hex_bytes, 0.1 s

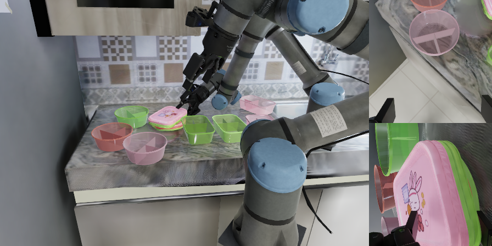R -17 452 1147, -71 49 -51, 40 87 28, 61. L 31 183 665, -39 87 29, 60 1 80, 87. Camera 492, 0 41 91, 100 0 0

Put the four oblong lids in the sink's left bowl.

7FD7D97E08008008004CA800800800800800800013
